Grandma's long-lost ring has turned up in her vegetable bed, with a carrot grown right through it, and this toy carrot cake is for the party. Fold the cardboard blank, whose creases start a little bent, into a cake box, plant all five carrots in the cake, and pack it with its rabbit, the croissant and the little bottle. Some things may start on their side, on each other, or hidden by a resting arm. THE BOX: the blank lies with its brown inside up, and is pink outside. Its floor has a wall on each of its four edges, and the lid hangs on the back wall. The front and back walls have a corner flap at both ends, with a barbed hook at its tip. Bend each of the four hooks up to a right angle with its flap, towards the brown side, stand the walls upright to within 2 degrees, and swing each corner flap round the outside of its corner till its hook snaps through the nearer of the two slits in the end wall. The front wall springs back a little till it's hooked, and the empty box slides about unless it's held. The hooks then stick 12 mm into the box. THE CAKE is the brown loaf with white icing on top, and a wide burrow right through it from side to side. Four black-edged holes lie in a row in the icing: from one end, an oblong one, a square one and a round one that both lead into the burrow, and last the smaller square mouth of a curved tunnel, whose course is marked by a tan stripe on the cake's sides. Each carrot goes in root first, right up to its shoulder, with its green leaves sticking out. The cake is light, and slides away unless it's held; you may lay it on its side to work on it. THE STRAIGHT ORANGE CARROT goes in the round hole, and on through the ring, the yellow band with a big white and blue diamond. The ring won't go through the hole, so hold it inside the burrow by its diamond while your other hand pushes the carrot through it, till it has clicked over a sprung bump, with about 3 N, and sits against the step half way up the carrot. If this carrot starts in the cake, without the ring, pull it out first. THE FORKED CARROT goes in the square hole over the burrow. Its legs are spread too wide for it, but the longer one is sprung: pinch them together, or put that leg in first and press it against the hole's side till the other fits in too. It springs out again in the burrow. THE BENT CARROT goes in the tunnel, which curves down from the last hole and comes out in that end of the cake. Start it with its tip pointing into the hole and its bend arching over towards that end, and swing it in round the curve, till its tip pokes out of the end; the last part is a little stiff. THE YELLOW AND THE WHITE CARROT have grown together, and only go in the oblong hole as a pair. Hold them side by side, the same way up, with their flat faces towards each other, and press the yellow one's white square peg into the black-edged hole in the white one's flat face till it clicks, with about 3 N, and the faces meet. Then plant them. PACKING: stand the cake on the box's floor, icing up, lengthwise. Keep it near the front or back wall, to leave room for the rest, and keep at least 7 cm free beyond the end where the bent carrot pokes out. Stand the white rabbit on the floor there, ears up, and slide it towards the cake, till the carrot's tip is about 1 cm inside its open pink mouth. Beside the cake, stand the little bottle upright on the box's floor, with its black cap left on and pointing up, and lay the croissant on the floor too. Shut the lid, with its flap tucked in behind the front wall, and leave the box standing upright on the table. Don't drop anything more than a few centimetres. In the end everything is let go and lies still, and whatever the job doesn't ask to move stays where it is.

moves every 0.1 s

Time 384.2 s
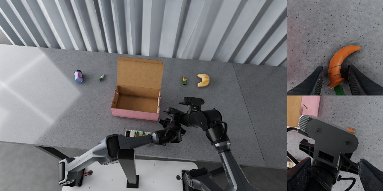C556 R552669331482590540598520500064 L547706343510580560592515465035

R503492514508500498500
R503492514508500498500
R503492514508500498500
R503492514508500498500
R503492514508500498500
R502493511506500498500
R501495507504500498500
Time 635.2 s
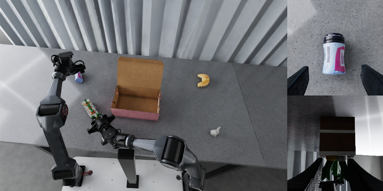C556 R445692341447552567421498439033 L402684414482585549594500533071

R499496499500500501507
R498496499500500501507
R498496499
R498495499
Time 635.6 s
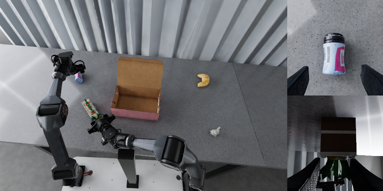C556 R445692341448553567420498440040 L402684414482585549594500533071

R497495499
R497495499
R497495499501500501507
R497495499501499501507
R497495498
R496495498
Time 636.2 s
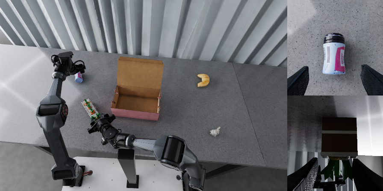C556 R446692342448553567420497440047 L402684414482585549594500533071

R496495498
R496495498
R496495498501499500511
R496495498501499501511
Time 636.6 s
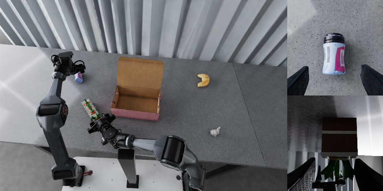C556 R446692342448553567420497440055 L402684414482585549594500533071

R496495498501499501505
R496495498
R496495498
R496495498
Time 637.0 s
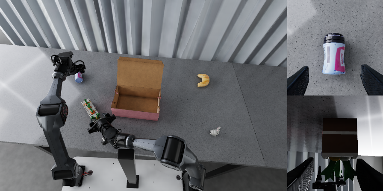C556 R446693342448553567420497440057 L402684414482585549594500533071

R496494498501498501511
R496494498501498501511
R496495498501499501505
R496495498
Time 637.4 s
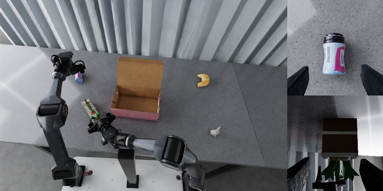C556 R446692342448553567420498440068 L402684414482585549594500533071

R496494498
R496495498
R496495498
R496495498
R496495498
R496495498
R496495498
R496495498
R496495498
R496495498
R497496498
R497496498
R497497498
R497497498
R497497498
R497497498
R497497498
R498497498
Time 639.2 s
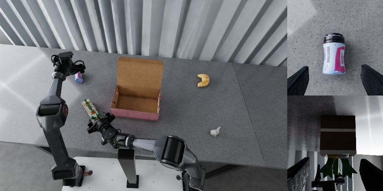C556 R445692341448552567420497440068 L402684414482585549594500533071

R499498499
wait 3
R502492498
R504485495
R508472490
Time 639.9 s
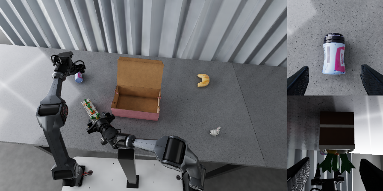C556 R446689340447552567420497440068 L402684414482585549594500533071

R511463487
R511460489
R509460493
R523458498500500502500
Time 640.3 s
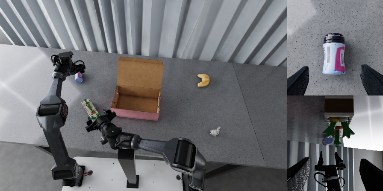C556 R450675338448551569419497441068 L402684414482585549594500533071

R536456502501501504500
R550455504502503506500
R556459506502504507500
R560465503502504507500
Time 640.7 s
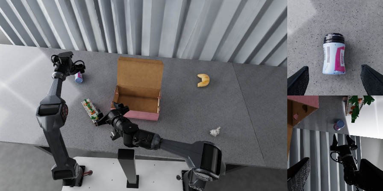C556 R467657338448544573416492446068 L402684414482585549594500533071

R561470501502504507500
R562476498502503507500
R563480497502503507500
R559488498501505507509
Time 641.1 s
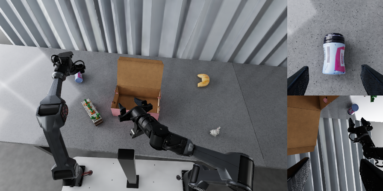C556 R491643337450535579414485452070 L402684414482585549594500533071

R554493498500506508509
R543500506495509511500
R535504513492512514500
R522508524487516518500
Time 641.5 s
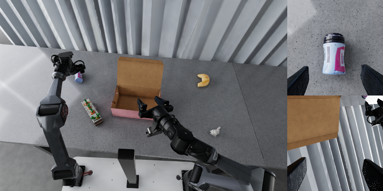C556 R511638338457529585411469466076 L402684414482585549594500533071

R513511532483519521500
R505513542480522526500
R500514549479523529500
R499517553480525531500
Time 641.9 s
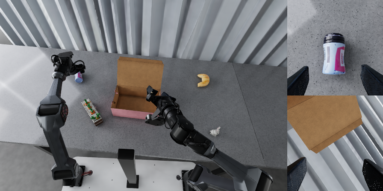C556 R519636350473534590421438500076 L402684414482585549594500533071

R500519554481525532500
R504520555483526533500
R507521556484527534500
R511523556486528534500
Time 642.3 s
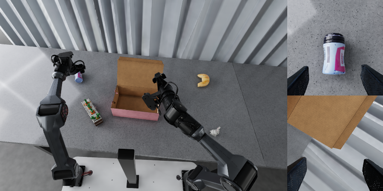C556 R526638366491541591456417533076 L402684414482585549594500533071

R514525555488528535500
R518527554491529535500
R521527553492529535500
R525528552494530535500
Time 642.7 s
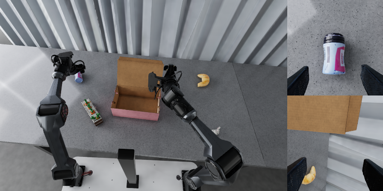C556 R536643381508549587505413548076 L402684414482585549594500533071

R528529551496530536500
R531531550499531535500
R534532548500532535500
R538532545502532535500
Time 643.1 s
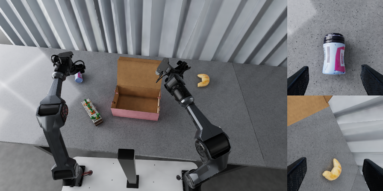C556 R552652396524556579559427534076 L402684414482585549594500533071

R541531543504533534500
R544532540506534533500
R546532538507534533500
R549534535509534532500
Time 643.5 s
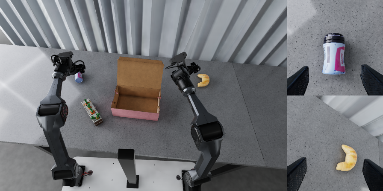C556 R568661405535561571585448502076 L402684414482585549594500533071

R552534532510535531500
R554535528511536530500
R555535525512536529500
R557536521514537527500
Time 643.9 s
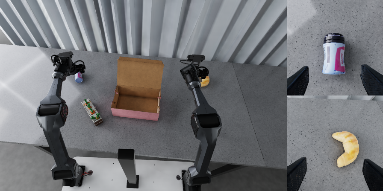C556 R588672411545567559588478458076 L402684414482585549594500533071

R559536519515537526500
R551532515514532522500
R544527512513527519500
R526515510510516512500
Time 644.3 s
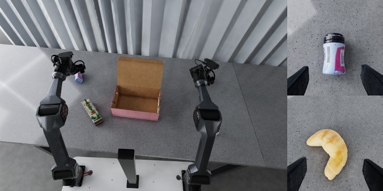C556 R605684412551572548567502426076 L402684414482585549594500533071

R513505509507508506500
R503499508505502502500
R500497508505499501500
R498497508504498501500
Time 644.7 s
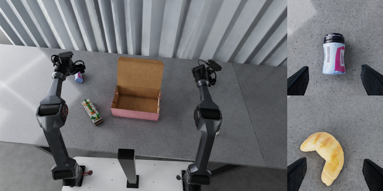C556 R608685412552572546562505421076 L402684414482585549594500533071

R498497509504497500500
R498497509504497500500
R498497508504497500500
R498497508504497500500
R499497509504497500500
R498497509504497500500
R498497508504497500500
R499497509504498500500
R498497509504498500500
R498497508504497500500
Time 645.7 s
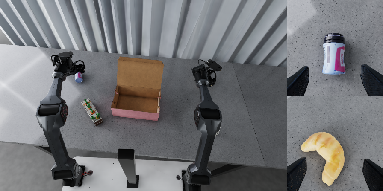C556 R608685412552572546561506421076 L402684414482585549594500533071

R498498508504497500500
R498498508504497500500
R498497508504497500500
R498497508504497500500
R498498508504497500500
R498498508504497500500
R498497508504497500500
R498498508504497500500
R498498508504497500500
R498498508504497500500
R498497508504497500500
R498498508504497500500
R499497507503498500500
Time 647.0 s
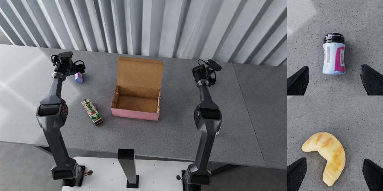C556 R608685413551572546562506422076 L402684414482585549594500533071

R499497506503498500500
R499497506503498500500
R499497506503498500500
R499497506503498500500
R499497506503498500500
R499497505503498500500
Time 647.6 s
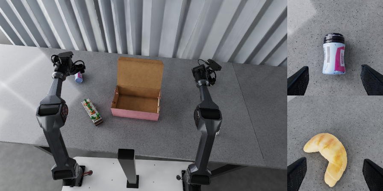C556 R607685413551571548563507422076 L402684414482585549594500533071

R500498504
R501499502
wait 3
R502503501499501500500 L499504500
R502507501498502500500 L499509501
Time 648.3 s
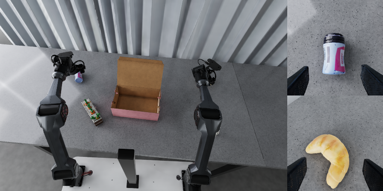C556 R607685414551571549563508423076 L402684414482585549594500533071

R504518502496505499500 L498520502500501500500
R505528501493508499500 L498530503
R505534501492508499500 L497536504
R505536500492508499500 L496538505500501500500
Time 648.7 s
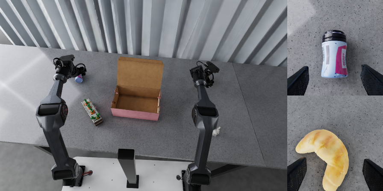C556 R609694415553574541558504418076 L402691415483585550595500532071

R505531500495506499500 L497537506
R505526501497503499500 L497535506
R504519501 L498526504
R503515502 L498518503
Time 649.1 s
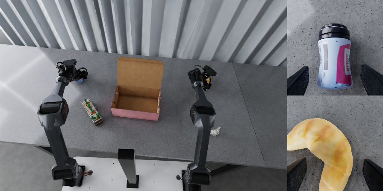C556 R610703416554575537555501417076 L401700417484585550595500532071

R503509500 L499512501
R503505498 L499508500
R503502497499501499495 L499507499499500500495
R503502497499501499495 L499507499499500500495
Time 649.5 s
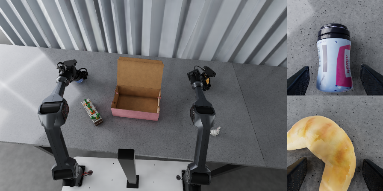C556 R610705416554575538556502417072 L401701417484585550595500531067

R503501497499501499491 L499506499499500500491
R502501497498501499491 L499506499499500500491
R502502497498501499491 L499506499499500500491
R502501497498501499491 L499506498499500500491
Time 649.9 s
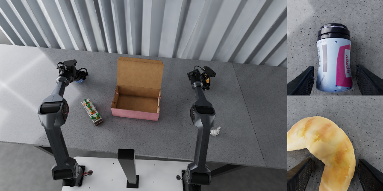C556 R610705416555575538556502417060 L401701417484585550595500531055

R502501497499501499491 L499506499499500500491
R502501497499501499491 L499505499499500500491
R502501497498501499491 L499505499500500500491
R502501497498501499491 L499504499500500500491
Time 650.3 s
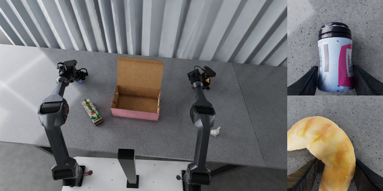C556 R610705417555575538556502417046 L401702417484585550595500531047

R502501497498501499491 L500504499500500500495
R502501496499501499491 L500504498499500500495
R501501496499501499491 L500504498499500500495
R501501496498501499491 L500504498499500500506
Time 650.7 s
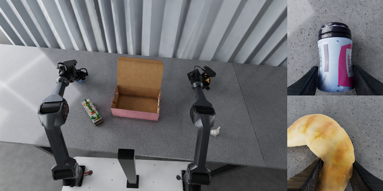C556 R610705417555575538556501417036 L401702417484585551595500531046

R501501497498501500491 L500504498
R501501497498501500495 L500504498
R501501497498501500495 L500505498
R501501496498501499495 L500504498
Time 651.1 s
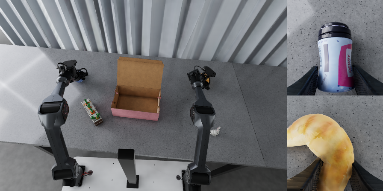C556 R610705417555575538555502417036 L401702417484585551595500531046

R502501496498501499505 L500504498
R501501496 L500504498
R501501496 L500504498
R501501496 L500504498
R501501496 L500504498
R502500496 L500503498
R502499496 L500502498
R501490496 L500492497
R501481496 L500483497
R500480497500500500500 L500483497
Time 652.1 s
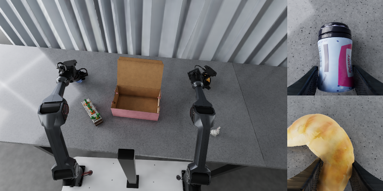C556 R611703416555575536555500416036 L401701417483586549595500532046

R500483499 L500481499
R500487500 L500483501
R500488500 L500485502
R500489499 L500486502
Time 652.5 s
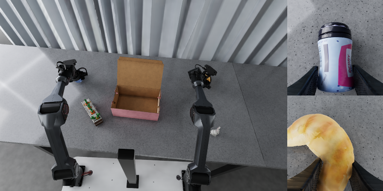C556 R610702416555575536555500417036 L401700416483586548595501532046

R500490499 L500486502
R501490500 L500486502
R501490500 L500486502
R500490500 L500487502
R500490499 L500491502
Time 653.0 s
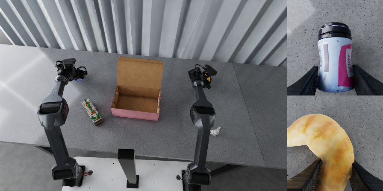C556 R610701416555575536555500417036 L401698417483585549595500531046

R501491499 L500496501
R501491500
R500491500
R501490499
R500491499
R500491500
R500491500
R500491500
R500491499
R500491500
R500491500
R500491500
R500491500
R500491499
R500491500
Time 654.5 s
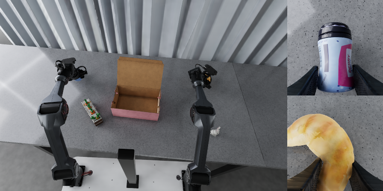C556 R610700416555575537555500416036 L401697417483585550595500531046

R500493500
R500495500
R500496500
R500496500
R495490495501497500500 L500491499
R490485490501493499500 L501482498
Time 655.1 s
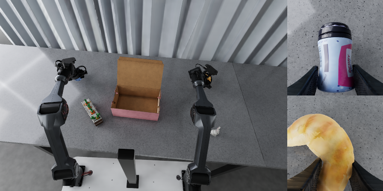C556 R610699414555575536556500417036 L401696417483585550595500531046

R476473479501484499500 L506468484
R465463471501476499500 L512458469501501501500
R454458464501471499500 L518455454502503501500
R447458461502468499500 L523459446501503501500
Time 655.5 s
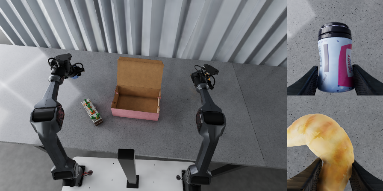C556 R601686403545575548574499432036 L403679406483583553595500531046

R442466458501467500500 L524468440500504500500
R439472457500467500500 L523476437500504500500
R435479459500467500500 L521485434499504500500
R432483461500467501500 L521493433499503500500
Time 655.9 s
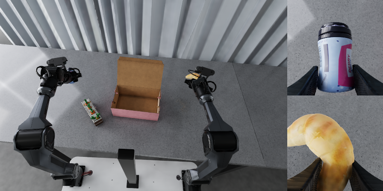C556 R582672387526574562593498462035 L409665384485580558596499527046

R428488464500467501500 L520502432498504500500
R425491467499467501500 L519510432498504500500
R420495473499467502500 L520519435497505500500
R417499477498468502500 L522526440497507500500
